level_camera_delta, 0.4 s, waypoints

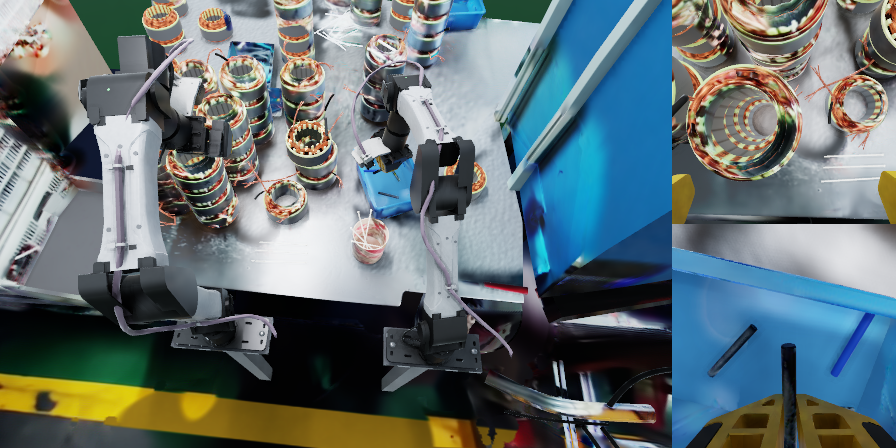R 143 798 606, -11 99 -8, -49 2 87, 4. L -252 561 476, 3 88 47, 100 1 -7, 94. Camera 878, 2 88 48, 100 -2 0

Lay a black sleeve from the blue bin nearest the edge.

R500478514507500501496 L500500500
